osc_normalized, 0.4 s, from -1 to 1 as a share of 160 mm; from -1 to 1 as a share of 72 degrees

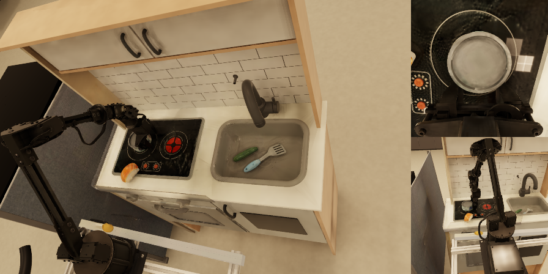R 341 80 89, 0 1 -100, 99 13 0, 42. Camera 24 -500 767, 39 46 -80, 25 -88 -40

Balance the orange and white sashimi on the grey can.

[-0.003, -0.027, 0.168, 0.006, 0.000, 0.001, -0.98]
